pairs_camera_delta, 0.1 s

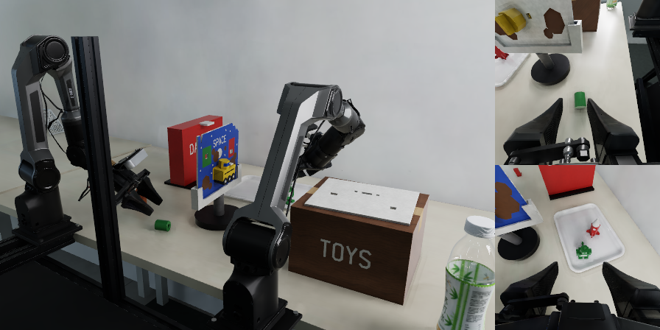R 145 25 1149, -44 54 72, 75 -22 62, 82. L -240 100 1057, 79 61 5, -29 45 -84, 44. Camera 491, 0 -95 -31

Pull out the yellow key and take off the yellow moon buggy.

R: position x=+5 y=-9 z=-38 rotation rx=-0.9 ry=+1.3 rz=+1.6 grip=+1 | L: position x=-4 y=-8 z=-3 rotation rx=+5.6 ry=+2.8 rz=-1.4 grip=+1
